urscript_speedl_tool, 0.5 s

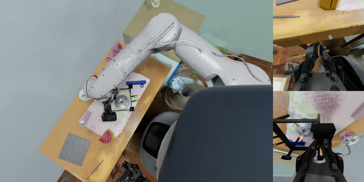R -152 792 140, 0 100 -3, -100 0 -8, 4. L -64 905 -205, -66 47 58, 66 0 75, 0. Camera 972, 0 97 24, 100 0 0

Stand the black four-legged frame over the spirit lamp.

speedl(in_tool([0.001, 0.000, 0.015, 0.00, 0.00, 0.00]), a=5) # right
rq_move(255) # right
speedl(in_tool([0.000, 0.000, 0.000, 0.00, 0.00, 0.00]), a=5) # left
rq_move(255) # left
